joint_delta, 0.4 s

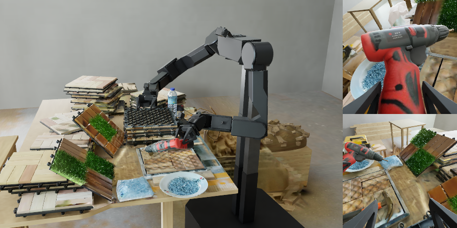R joints -42 44 65 -84 -53 20 1, 492 -113 231, 51 82 -28, 85 -53 0, 72. L joints 2 -10 -32 96 -23 52 -52, 409 220 160, 78 48 -40, 39 -87 -31, 56. Camera 984 1687 878, -32 -88 -34, -94 34 0

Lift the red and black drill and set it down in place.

R500500500500500500500501 L447549466521574578603461
